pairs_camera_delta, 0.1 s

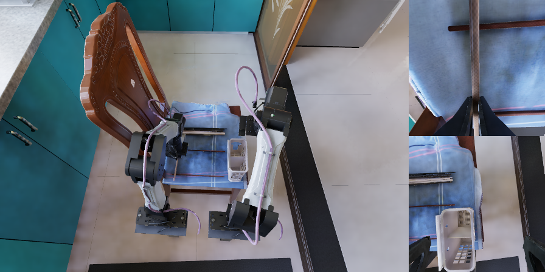R 190 -27 776, 4 4 100, 100 7 -4, 90. L -126 102 1009, -1 58 81, 100 8 -5, 5. Camera 970, 0 -50 -87

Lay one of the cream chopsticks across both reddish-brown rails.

R: position x=+0 y=+0 z=+0 | L: position x=-2 y=+7 z=+13 rotation rx=-0.4 ry=-1.1 rz=-1.8 grip=-5
